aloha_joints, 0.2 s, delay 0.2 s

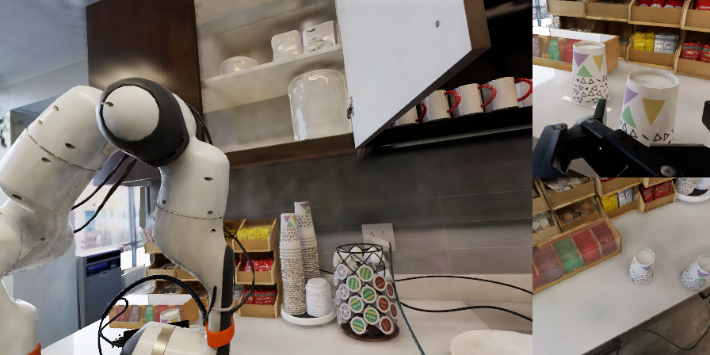R joints -51 44 13 -154 93 105 -21, 345 81 110, 64 76 -10, 77 -64 2, 88. Camera 12 -614 469, 71 69 8, 70 -71 -10
[-0.887, 0.773, 0.225, -2.690, 1.629, 1.825, -0.359, 1.00]

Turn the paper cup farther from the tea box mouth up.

[-0.924, 0.800, 0.222, -2.715, 1.682, 1.832, -0.391, 1.00]
